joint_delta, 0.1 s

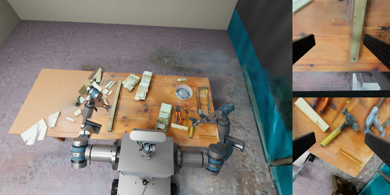R joints 143 -47 -93 -116 70 142 2, 342 -420 185, 23 3 -97, 55 -83 11, 93. L joints -122 -78 108 -117 -32 141 -36, 412 412 136, 2 0 -100, 1 -100 0, 93. Camera -159 -1 1385, 51 2 -86, 6 -100 1

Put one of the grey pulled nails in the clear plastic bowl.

R502494493507496498507500
